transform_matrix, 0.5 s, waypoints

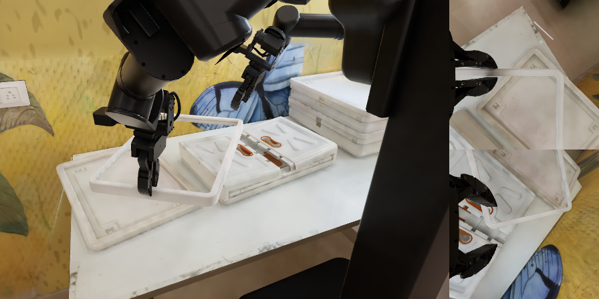R 435 125 211, 31 27 -91, 64 -77 0, 84. L 147 527 147, 9 11 -99, 81 -59 0, 18. Camera -527 625 612, 80 -37 -48, -42 -91 0
right matrix: 0.698 0.643 0.314 0.435 0.586 -0.766 0.265 0.125 0.411 -0.001 -0.912 0.211; gripper: 0.084
left matrix: 0.585 0.806 0.087 0.147 0.799 -0.591 0.111 0.527 0.141 0.005 -0.990 0.147; gripper: 0.018

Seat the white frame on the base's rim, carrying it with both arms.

right matrix: 0.699 0.642 0.315 0.435 0.585 -0.767 0.264 0.125 0.411 0.000 -0.911 0.211
left matrix: 0.753 0.649 0.109 0.163 0.642 -0.761 0.091 0.517 0.142 0.001 -0.990 0.147; gripper: 0.000
